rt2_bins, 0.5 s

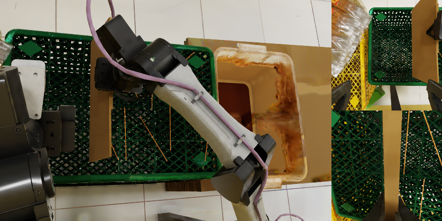R 399 120 135, 16 22 -96, -3 -97 -22, 6. L 276 269 322, 47 0 -88, -2 -100 0, 90. Camera 160 211 862, 22 -29 -93, -7 -96 29

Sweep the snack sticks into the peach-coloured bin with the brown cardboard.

0 129 132 116 128 128 128 255 128 128 128 128 128 128 0
